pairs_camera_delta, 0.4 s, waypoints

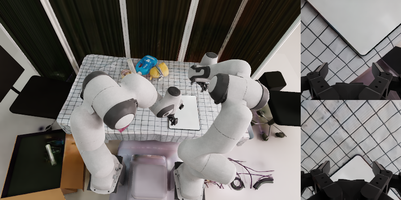R 354 -94 1280, -4 54 84, 70 61 -36, 84. L 113 133 1136, -3 55 84, 68 63 -38, 85. Camera 1108, 2 -54 -84

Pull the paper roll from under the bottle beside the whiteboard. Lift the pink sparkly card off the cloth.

R: position x=-154 y=-30 z=-9 rotation rx=+0.2 ry=-11.1 rz=-18.8 grip=+1 | L: position x=-165 y=-20 z=+19 rotation rx=+0.2 ry=-1.6 rz=-2.9 grip=+1
